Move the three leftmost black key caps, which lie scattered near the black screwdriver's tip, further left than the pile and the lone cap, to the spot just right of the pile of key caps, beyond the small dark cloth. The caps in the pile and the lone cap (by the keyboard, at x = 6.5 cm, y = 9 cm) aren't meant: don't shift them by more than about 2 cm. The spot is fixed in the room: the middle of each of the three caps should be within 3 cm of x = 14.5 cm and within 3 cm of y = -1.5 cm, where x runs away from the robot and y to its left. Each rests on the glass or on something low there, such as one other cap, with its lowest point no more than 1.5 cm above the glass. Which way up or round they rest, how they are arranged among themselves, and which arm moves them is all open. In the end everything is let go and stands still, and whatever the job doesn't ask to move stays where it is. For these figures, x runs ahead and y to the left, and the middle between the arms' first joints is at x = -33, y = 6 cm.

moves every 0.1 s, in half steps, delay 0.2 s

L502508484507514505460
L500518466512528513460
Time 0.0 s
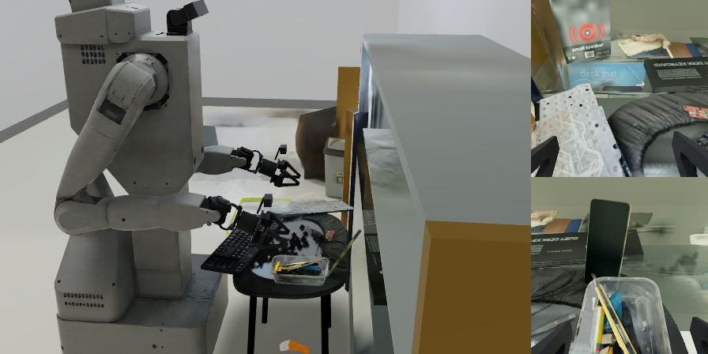C520 R516682630592537489488500401089e358671655 L532681748593534487487498401089e374672766

L501522460516538516460
L504518463518536514474
L504520463518536512490
L503520459518536514500
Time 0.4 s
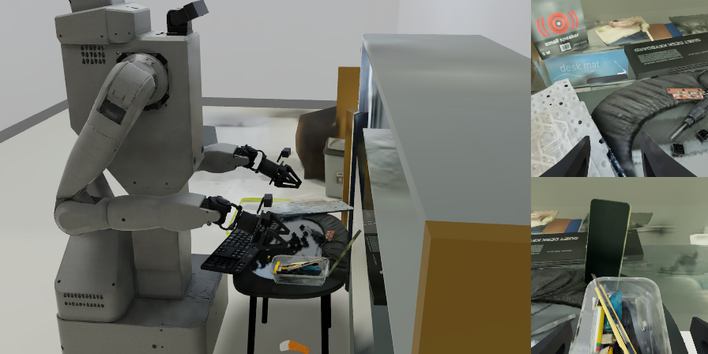C520 R516682630592537489488500401089e358671655 L533684743587542473469503405036e379672776

L502522464518536514500
L504518465518536514500
L504518465518536514500
L506518465518536514500
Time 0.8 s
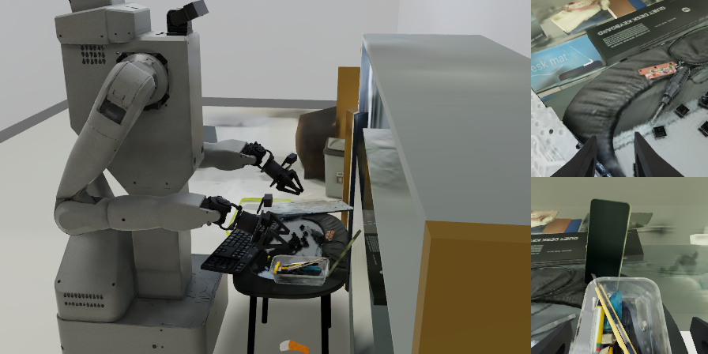C520 R516682630592537489488500401089e358671655 L533689734573554458446508416029e391672791

L508518467518536512500
L508518469519536512500
L506518469519534512500
L509516471518534512500
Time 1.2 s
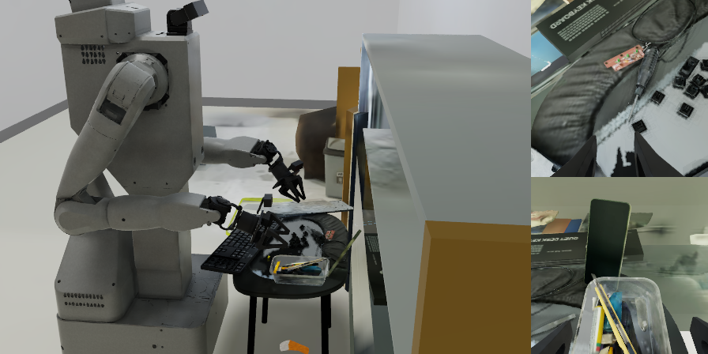C520 R516682630592537489488500401089e358671655 L533693726555566448425510434029e407670804

L511516471518534512500
L511516471518536514500
L512516468518536514500e613468523
L512516466518538514500e616468513
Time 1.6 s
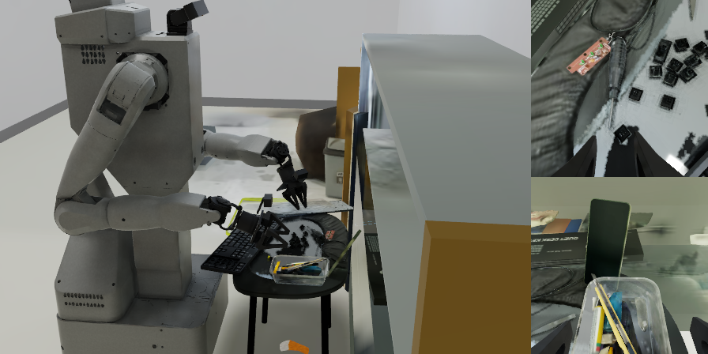C520 R516682630592537489488500401089e358671655 L532698719535576445411508455029e426665812

L512518466520538514500e615468503
L510516467518536514500e608470496
L511512473515530510500e592474491
L512512481511520505500e559486487
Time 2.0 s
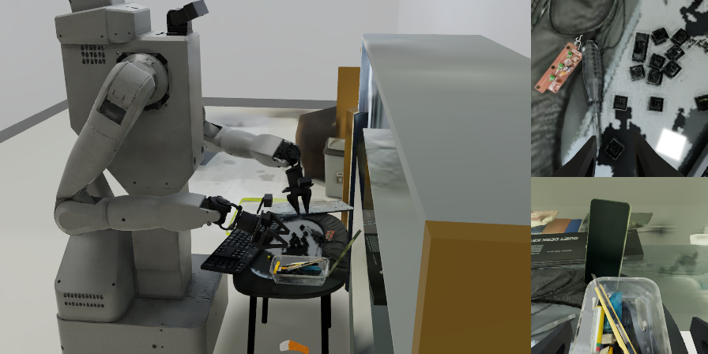C520 R516682630592537489488500401089e358671655 L533701713517583447403503475029e443661814

L513510488504508502500
L505512489
L490520487
L488520483
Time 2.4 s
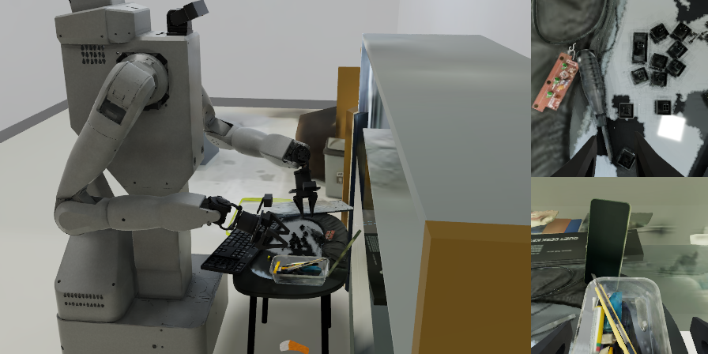C520 R516682630592537489488500401089e358671655 L536703711509586451401502485029e453658813

L490518485
L491516489
L489510491
L489508493
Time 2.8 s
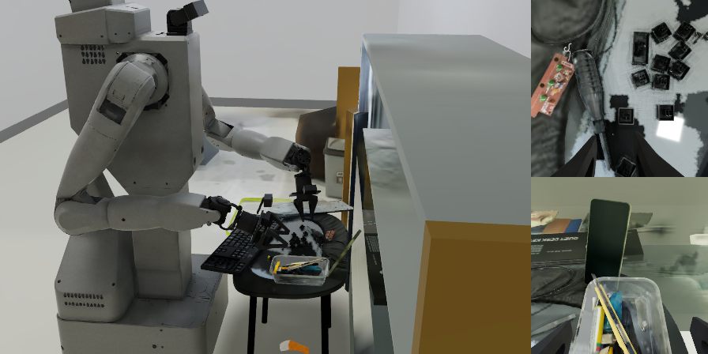C520 R516682630592537489488500401089e358671655 L536705709509586450401501485029e453659811

L489506495
L491506495
L491506495
L489506495
L491506495
L494504497
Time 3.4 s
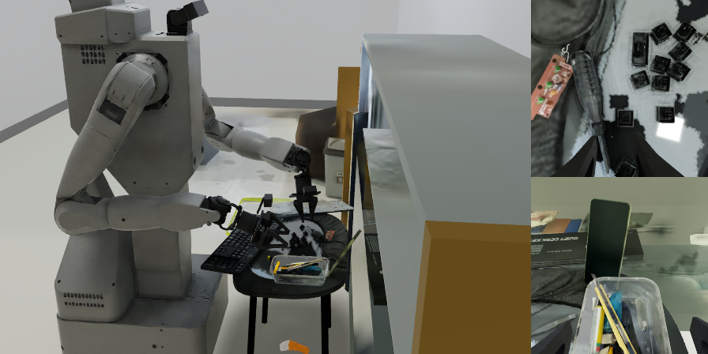C520 R516682630592537489488500401089e358671655 L536706709509586450401501485029e453660811

hold
hold
hold
L500514496502502500500
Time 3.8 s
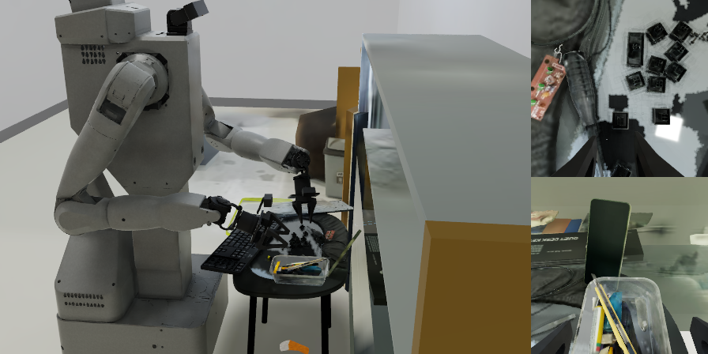C520 R516682630592537489488500401089e358671655 L535707708508586450401501485029e452660811

L497526490
L495530489502504500500
L497518490
L501512494
L503512494
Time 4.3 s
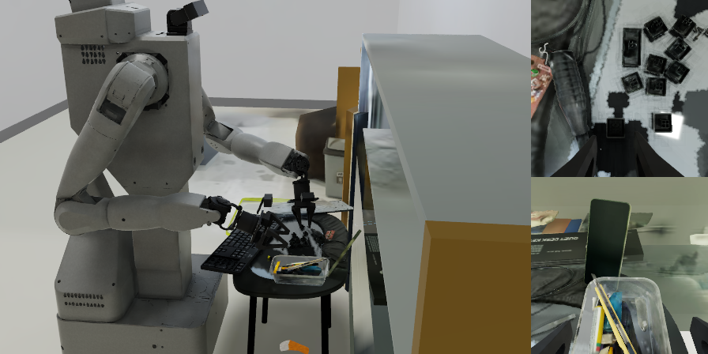C520 R516682630592537489488500401089e358671655 L534711707507587451401501487029e452661809

L503514492
L501514490
L501514490
L501512492
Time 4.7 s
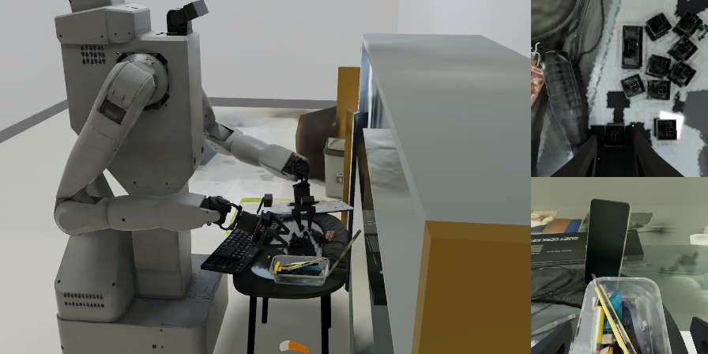C520 R516682630592537489488500401089e358671655 L534714706507587451401501487029e452662808

L502506496e493510489
Le493508491
hold
L496502498
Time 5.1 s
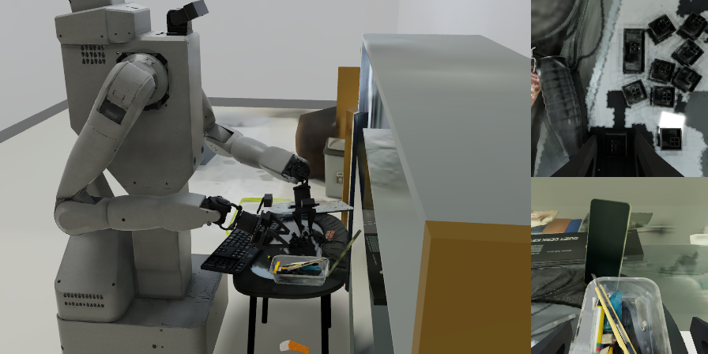C520 R516682630592537489488500401089e358671655 L535715705508587452401502487029e452663806

L498502500
hold
L498502500500500500484
L500502500500500500484
L498502500500500502491
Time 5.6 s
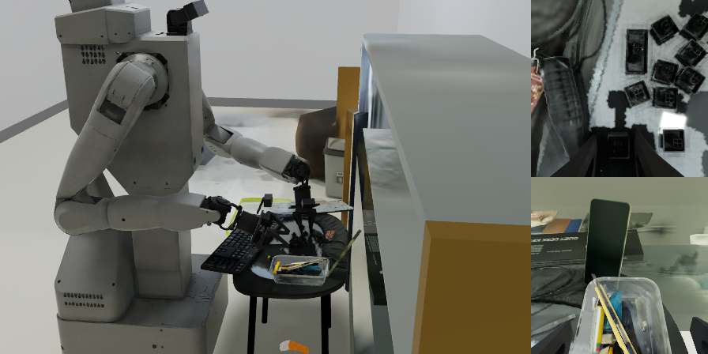C520 R516682630592537489488500401089e358671655 L535715705508587452401502487026e452663805

hold
hold
hold
hold
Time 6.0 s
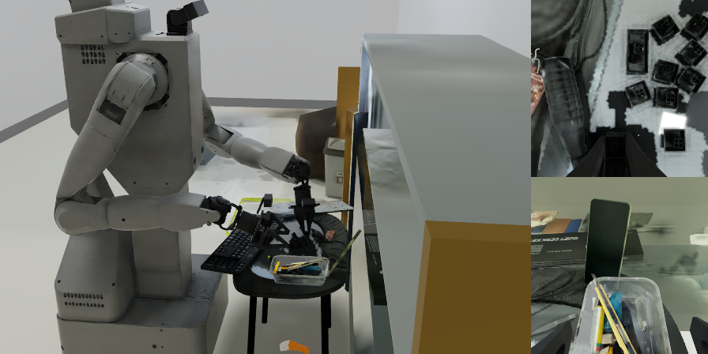C520 R516682630592537489488500401089e358671655 L535715705508587451401502487015e452663806

hold
L498470500
L498440500
L504448500
L514470502499500494500
L517490508
L511494507
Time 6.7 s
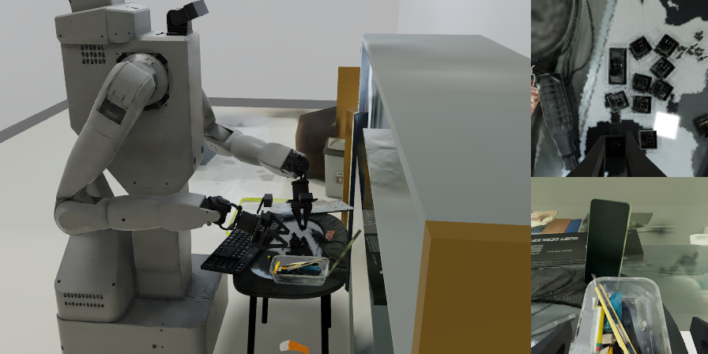C520 R516682630592537489488500401089e358671655 L532709703505587451401499489015e453662806

L511494505
L511494505
L508496503
L504496502
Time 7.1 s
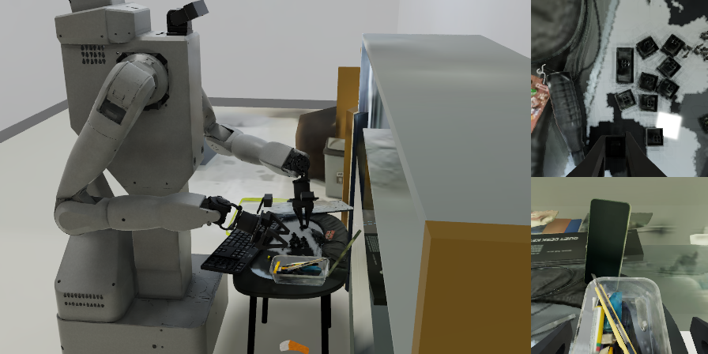C520 R516682630592537489488500401089e358671655 L533708703506587451401500488015e453662806

L502498502
hold
hold
hold
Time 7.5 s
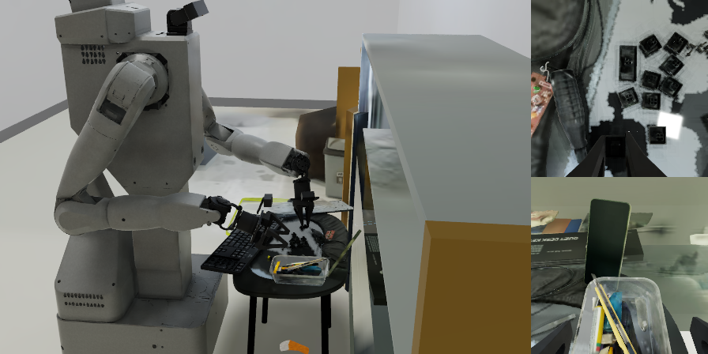C520 R516682630592537489488500401089e358671655 L534708704507587451401501488015e454662806

hold
L499496470500510500495
L495494440500518500507
L497490426500522498500
L502482415498522496500
L498484416498524498500
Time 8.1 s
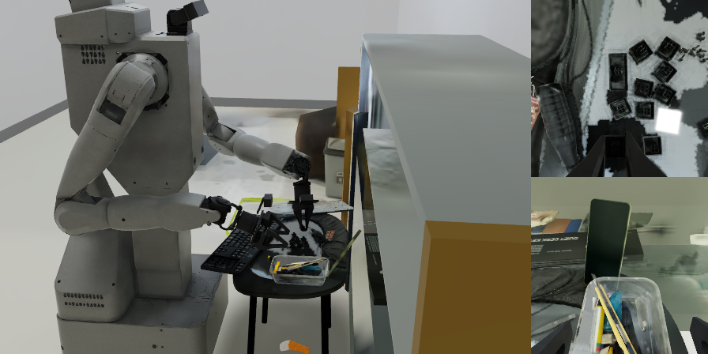C520 R516682630592537489488500401089e358671655 L532709699503588452400500495016e457662804

L499486420498524500500
L500498430498522500500
L501506439500518498500e524508445
L500512452500514500500e515510452
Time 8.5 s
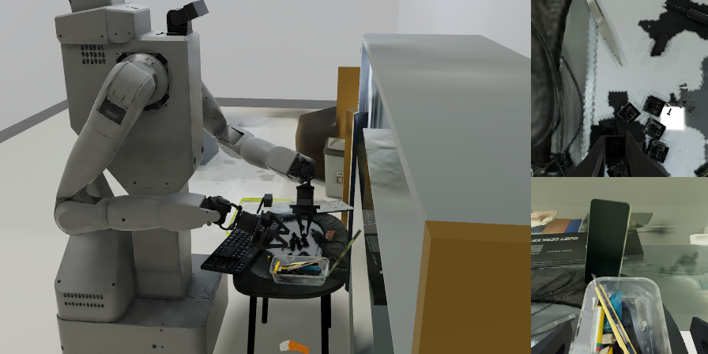C520 R516682630592537489488500401089e358671655 L531708684495587451401501511016e465662795

L493512455498512502500
L492510465498510502500
L497510478500506500500
L501512488
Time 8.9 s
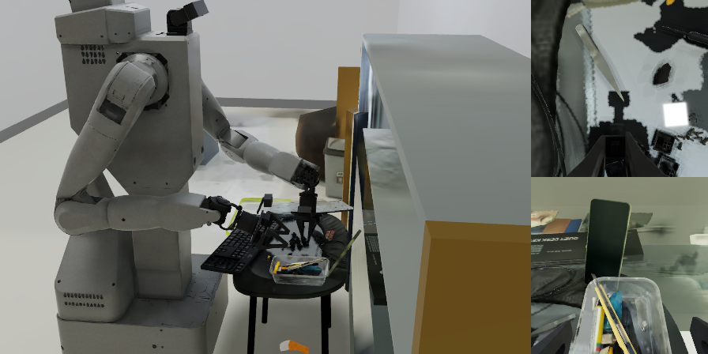C520 R516682630592537489488500401089e358671655 L531711676491587452402501520016e469663787

L499514494
L497516494
L497516492
L497516492
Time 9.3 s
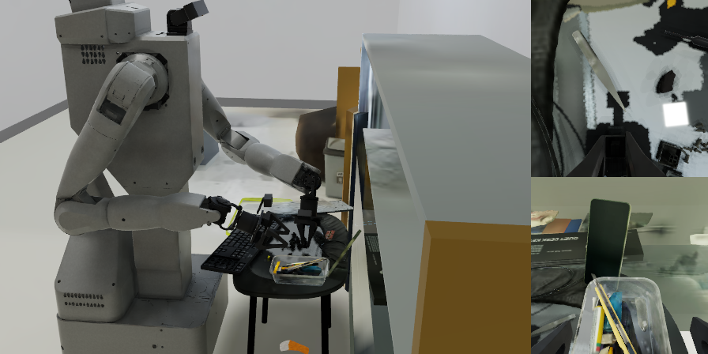C520 R516682630592537489488500401089e358671655 L531712674490587452402501522016e470663785

L495512495
L495508495
L496504496
L496502496
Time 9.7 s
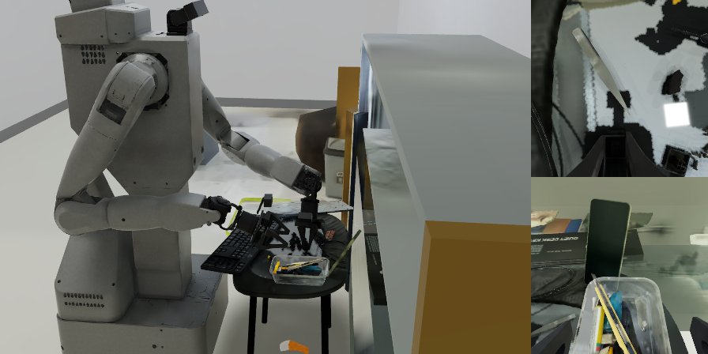C520 R516682630592537489488500401089e358671655 L532714674490587452402501522016e469663784

L496502496
L496502496
L496502496
L498500496
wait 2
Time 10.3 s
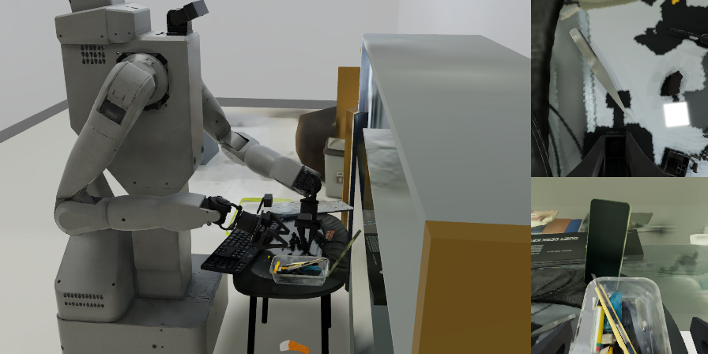C520 R516682630592537489488500401089e358671655 L531715673490587452402501522016e469664784

hold
hold
L500500500500500500514
L500500500500500500509
L500500500500500500505
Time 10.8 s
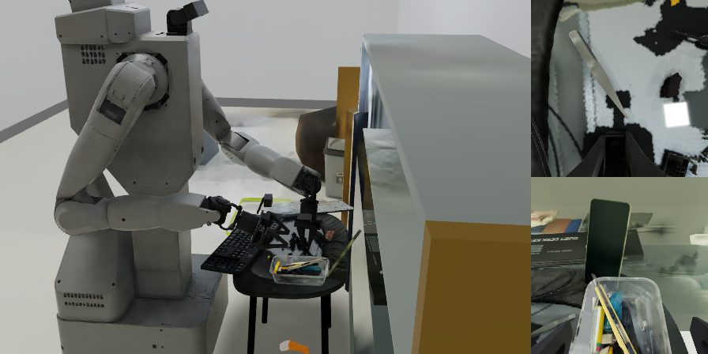C520 R516682630592537489488500401089e358671655 L531715673490587452402501522017e469664784

hold
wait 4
L500476500
L500452500
L502442534500504500500
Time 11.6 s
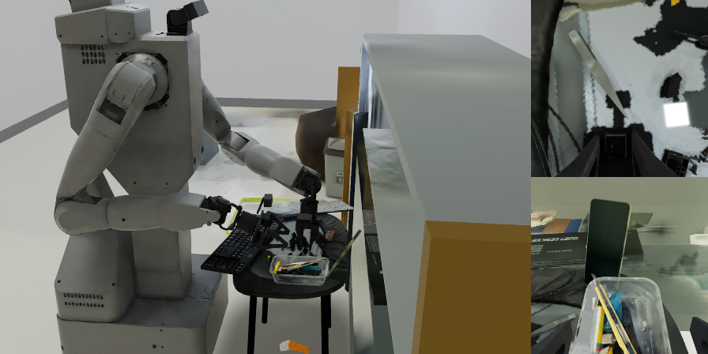C520 R516682630592537489488500401089e358671655 L531715673490587452402501522025e469663784

L510440567500506498500
L517466597502506498500
L515490599
L505500578502504500500
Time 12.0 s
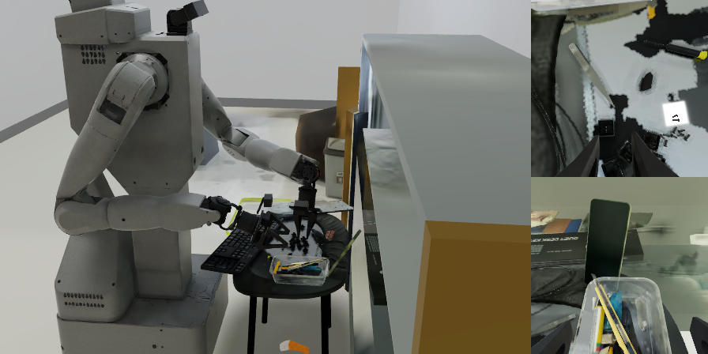C520 R516682630592537489488500401089e358671655 L530704678488587451403501526025e470661790

L498498573502506502500
L499498577500506502500
L502496570500506502500
L505500578502504502500
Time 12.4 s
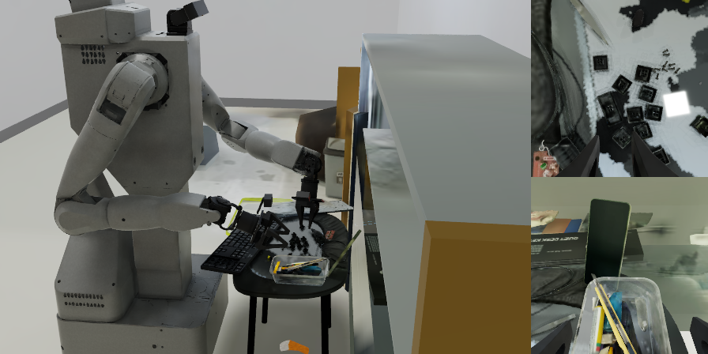C520 R516682630592537489488500401089e358671655 L532703694487587453404502530025e469657802

L505500580502504502500
L503498574502504500500
L502506570502504500500
L499512559500506502500
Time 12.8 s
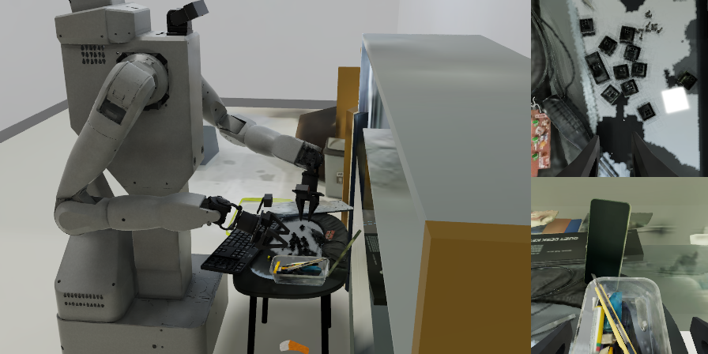C520 R516682630592537489488500401089e358671655 L533703707485587454406502533025e467653810

L498516551
L499514542
L502508532500500500500
L500510516
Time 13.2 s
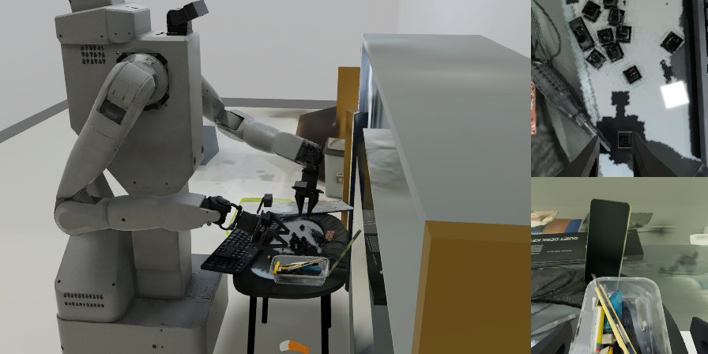C520 R516682630592537489488500401089e358671655 L533704716484587454407502537025e464650816

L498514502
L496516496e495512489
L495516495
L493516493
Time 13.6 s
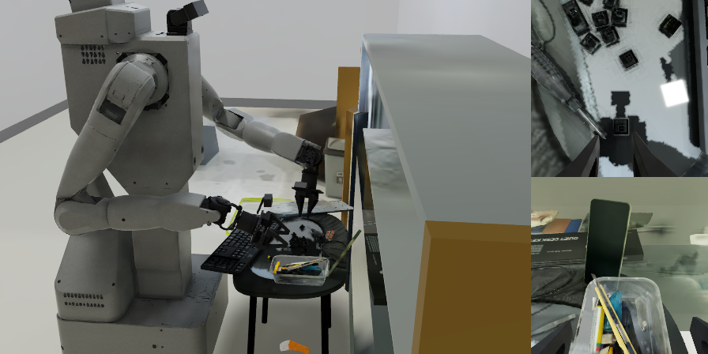C520 R516682630592537489488500401089e358671655 L533706719484588454407502537025e463650818

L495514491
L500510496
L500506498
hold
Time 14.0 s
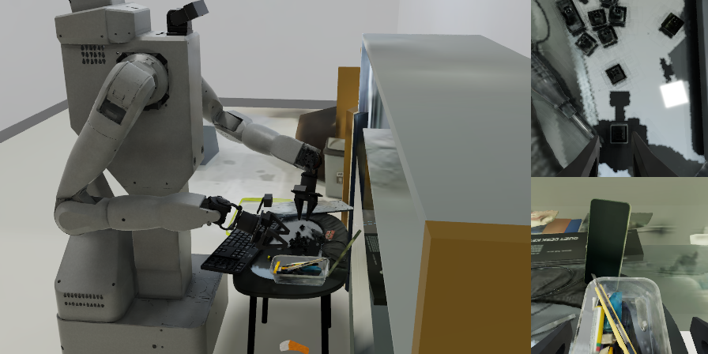C520 R516682630592537489488500401089e358671655 L532709718484587454407502536025e462651816

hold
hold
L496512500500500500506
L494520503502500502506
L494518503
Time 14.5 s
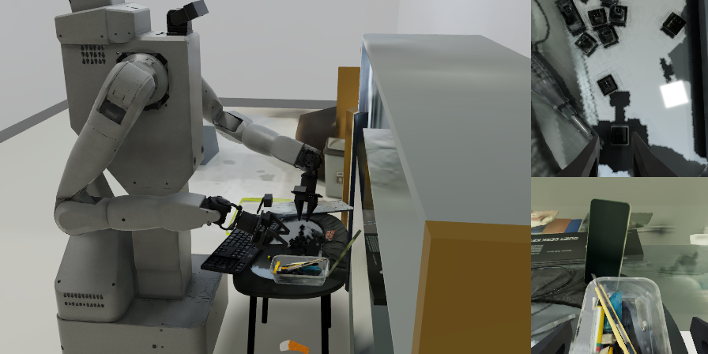C520 R516682630592537489488500401089e358671655 L532709718484587454407502536026e462652816

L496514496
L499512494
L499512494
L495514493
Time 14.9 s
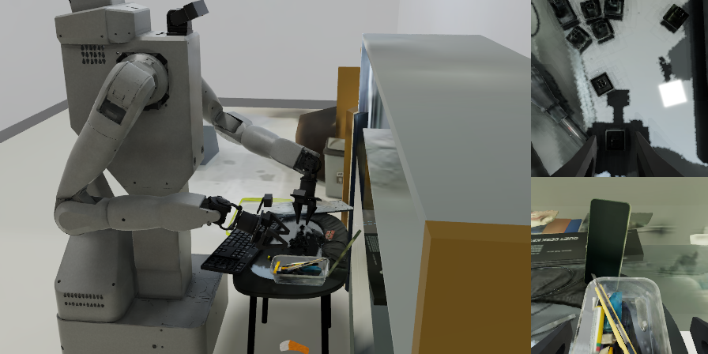C520 R516682630592537489488500401089e358671655 L532713718483588455407501536030e462652815

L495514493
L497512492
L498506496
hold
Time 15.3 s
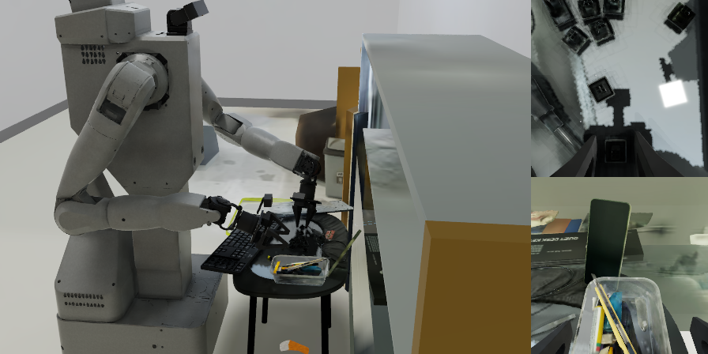C520 R516682630592537489488500401089e358671655 L531715717483588455407501536030e461653814

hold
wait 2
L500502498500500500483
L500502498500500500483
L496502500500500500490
